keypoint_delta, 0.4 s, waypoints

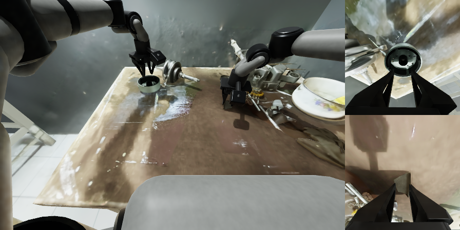R 228 326 390, 1 100 1, -96 0 28, 30. L -114 258 516, 0 100 1, -70 1 -72, 41. Base. Camera 338, 0 71 70, 100 1 0

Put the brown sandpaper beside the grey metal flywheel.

R497484498487500501514501493 L453498487498499494503500502 B500500499
